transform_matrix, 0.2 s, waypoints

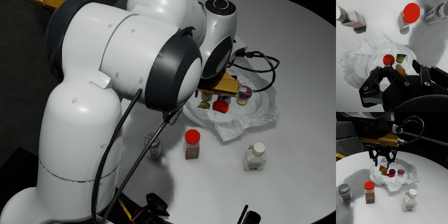R 572 6 133, 0 1 -100, -27 96 1, 62. Camera -90 -233 1101, 48 27 -83, 48 -87 0
matrix: -0.962 -0.274 -0.005 0.572 -0.275 0.961 0.013 0.006 0.001 0.014 -1.000 0.133; gripper: 0.062

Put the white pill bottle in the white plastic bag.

matrix: -0.972 -0.232 0.020 0.483 -0.232 0.973 0.003 0.050 -0.020 -0.002 -1.000 0.143; gripper: 0.061
